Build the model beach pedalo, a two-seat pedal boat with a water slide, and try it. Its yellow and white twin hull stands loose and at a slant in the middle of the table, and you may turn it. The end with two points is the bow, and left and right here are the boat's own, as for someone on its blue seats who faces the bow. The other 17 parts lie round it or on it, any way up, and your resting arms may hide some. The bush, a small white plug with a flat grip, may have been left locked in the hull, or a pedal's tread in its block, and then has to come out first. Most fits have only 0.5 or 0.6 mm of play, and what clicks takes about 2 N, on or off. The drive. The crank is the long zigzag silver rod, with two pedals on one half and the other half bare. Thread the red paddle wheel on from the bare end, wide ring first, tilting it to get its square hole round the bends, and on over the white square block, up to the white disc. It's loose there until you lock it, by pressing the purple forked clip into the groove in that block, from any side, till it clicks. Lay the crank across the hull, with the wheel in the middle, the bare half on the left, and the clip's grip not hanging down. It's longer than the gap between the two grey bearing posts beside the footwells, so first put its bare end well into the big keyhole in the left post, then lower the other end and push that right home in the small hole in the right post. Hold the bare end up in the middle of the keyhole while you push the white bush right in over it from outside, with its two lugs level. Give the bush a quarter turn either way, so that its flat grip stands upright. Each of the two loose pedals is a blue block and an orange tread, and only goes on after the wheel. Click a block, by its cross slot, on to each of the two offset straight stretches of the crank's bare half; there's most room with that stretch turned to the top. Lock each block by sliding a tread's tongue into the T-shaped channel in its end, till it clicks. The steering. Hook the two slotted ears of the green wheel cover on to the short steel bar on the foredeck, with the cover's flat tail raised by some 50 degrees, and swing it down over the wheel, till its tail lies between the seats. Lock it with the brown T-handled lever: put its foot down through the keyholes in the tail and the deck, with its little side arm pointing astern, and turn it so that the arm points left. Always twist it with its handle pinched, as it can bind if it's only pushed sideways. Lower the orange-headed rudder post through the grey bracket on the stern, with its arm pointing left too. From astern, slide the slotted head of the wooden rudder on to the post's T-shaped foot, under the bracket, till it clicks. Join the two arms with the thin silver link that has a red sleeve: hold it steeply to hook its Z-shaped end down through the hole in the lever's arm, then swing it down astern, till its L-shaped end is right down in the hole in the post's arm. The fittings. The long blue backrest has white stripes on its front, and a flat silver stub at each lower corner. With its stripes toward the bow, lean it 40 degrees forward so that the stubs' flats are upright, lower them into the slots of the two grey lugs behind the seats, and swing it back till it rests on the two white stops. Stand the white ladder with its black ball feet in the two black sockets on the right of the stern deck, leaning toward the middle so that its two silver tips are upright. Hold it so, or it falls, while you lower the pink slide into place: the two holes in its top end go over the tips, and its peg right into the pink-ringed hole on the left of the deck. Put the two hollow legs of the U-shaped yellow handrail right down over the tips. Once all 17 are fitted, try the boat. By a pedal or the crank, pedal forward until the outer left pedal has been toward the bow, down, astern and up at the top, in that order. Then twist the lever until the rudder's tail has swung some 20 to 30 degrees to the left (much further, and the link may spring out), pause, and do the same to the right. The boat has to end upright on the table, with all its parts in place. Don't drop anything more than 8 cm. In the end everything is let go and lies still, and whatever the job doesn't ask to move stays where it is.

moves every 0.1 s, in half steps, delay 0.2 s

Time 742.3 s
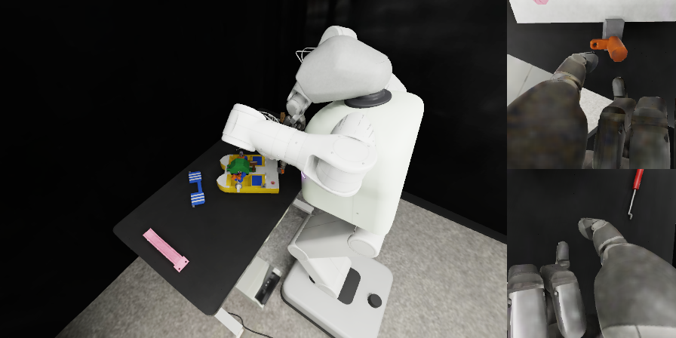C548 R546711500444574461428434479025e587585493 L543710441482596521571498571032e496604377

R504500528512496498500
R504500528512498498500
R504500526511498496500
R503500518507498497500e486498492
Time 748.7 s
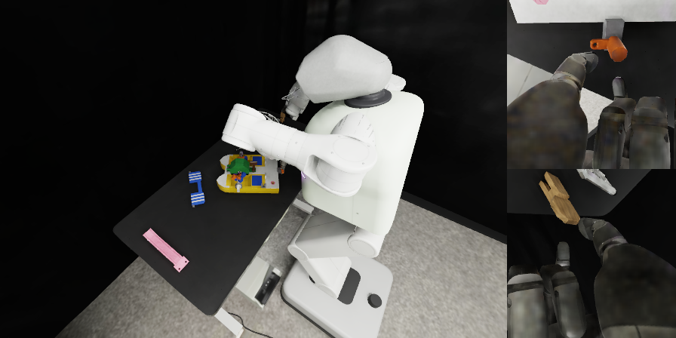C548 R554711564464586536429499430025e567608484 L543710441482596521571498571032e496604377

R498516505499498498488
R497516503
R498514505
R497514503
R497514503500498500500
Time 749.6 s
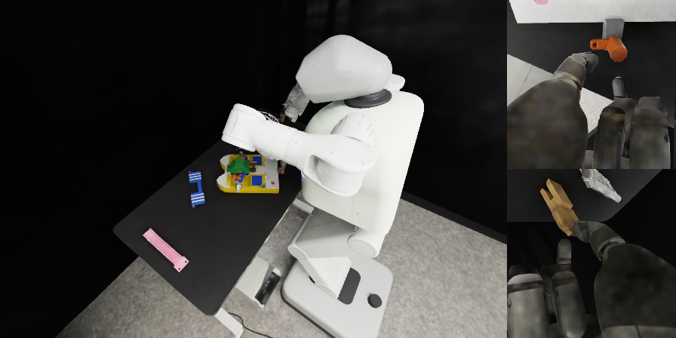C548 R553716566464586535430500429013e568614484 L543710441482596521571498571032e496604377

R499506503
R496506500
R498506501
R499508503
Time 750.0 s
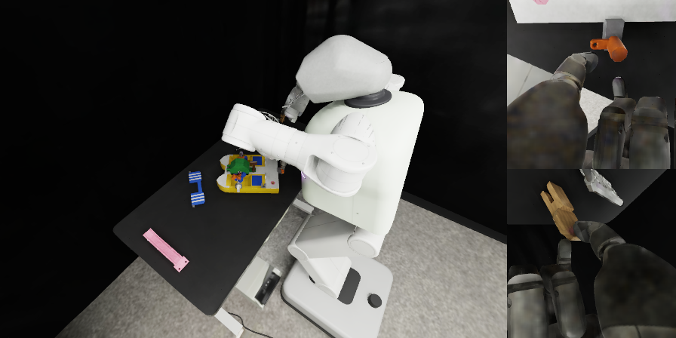C548 R553717566464587535430500428013e568616483 L543710441482596521571498571032e496604377

R499508503
R498506501
R498506501
R498508501
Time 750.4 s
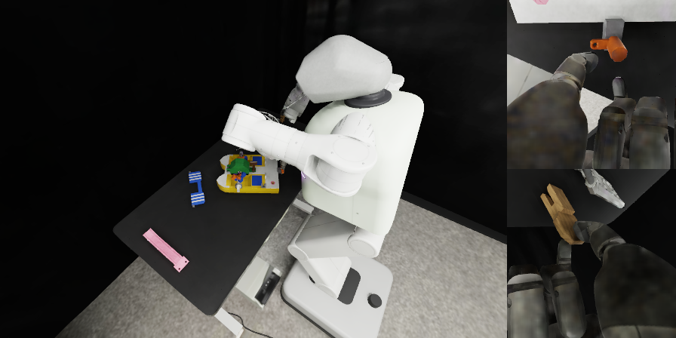C548 R552719567464587535430500428013e568618483 L543710441482596521571498571032e496604377

R498508501
R499506503
R499504503
hold
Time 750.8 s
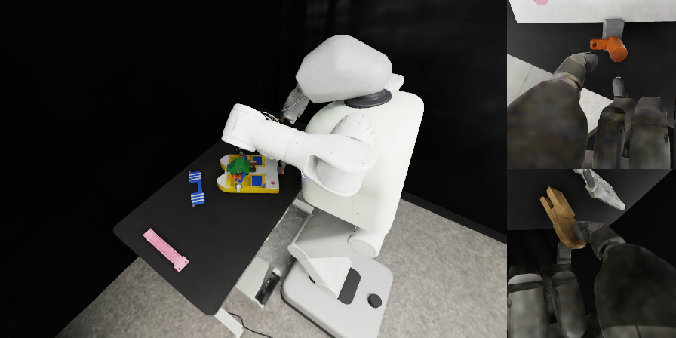C548 R552720567464587535430500428013e568619483 L543710441482596521571498571032e496604377

hold
hold
hold
R500502500500498500487
R500502500500498500487
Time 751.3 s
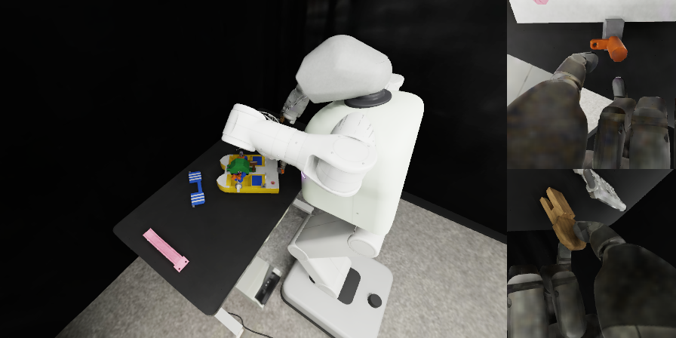C548 R552720567464587535430500428013e568620483 L543710441482596521571498571032e496604377

hold
hold
hold
R500496500
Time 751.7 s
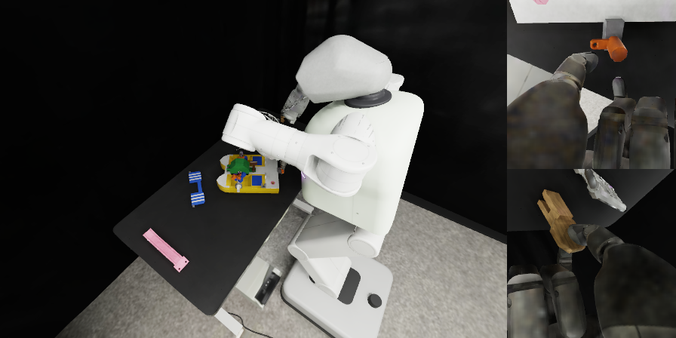C548 R552720567464587535431500428003e568620483 L543710441482596521571498571032e496604377

R499492498
R500486500
R499480503
R499474503
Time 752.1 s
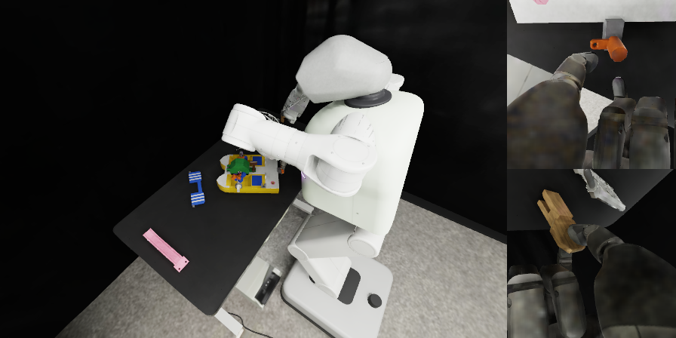C548 R552720567464587534431500428003e568618483 L543710441482596521571498571032e496604377

R498472501
R498482501
R498494501
hold
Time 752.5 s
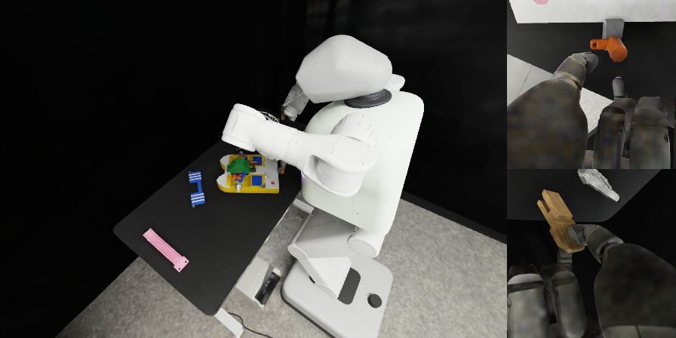C548 R552715567464587534431500428003e567614483 L543710441482596521571498571032e496604377

hold
hold
R503498490496504501500 L500500500499496496540
R507498478493508503500 L500500500496490495540
R507498474491510504500 L500500500494488496540
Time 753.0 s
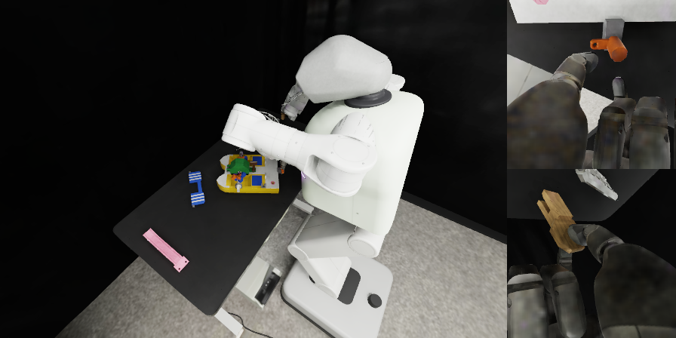C548 R552715567464587534431499428003e567613483 L543710441482596521570498571042e496604377

R507498474489510504500 L502502499494488496525
R507496474489510504500 L502502499496488495513
R507498478493510503500 L500500500496490495500
R507498478493510503500 L500500500494490496500
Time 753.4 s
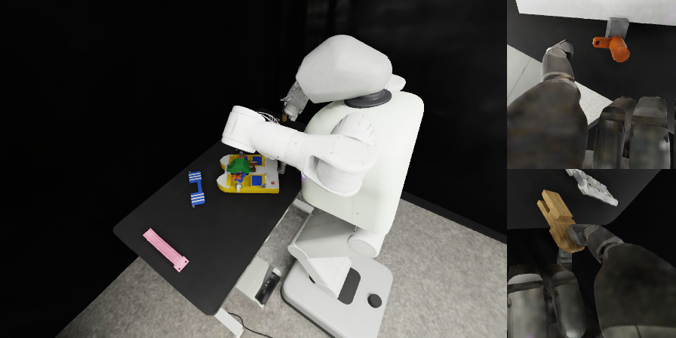C548 R554714560464589530426492434003e566608483 L544710441484597516564498577092e495605376

R507498474491510504500 L500500500494488496500
R507498474491510504500 L502500499494488496500e492520484
R507498474491510504500 L502500499496488495500e491522482
R507498474491510504500 L501502497496488495500
